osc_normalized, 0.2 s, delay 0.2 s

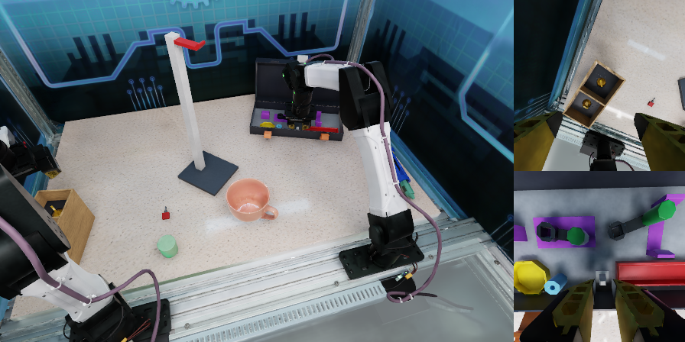R 503 -276 31, 22 -10 -97, -37 -93 1, 24. L 261 435 228, 23 10 -97, 37 -93 0, 93. Camera -225 73 694, 64 -17 -75, -26 -96 0

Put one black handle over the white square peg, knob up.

[0.086, 0.008, 0.029, -0.010, -0.053, 0.071, 0.48, 0.000, 0.000, 0.000, 0.000, 0.000, 0.000, -1.00]
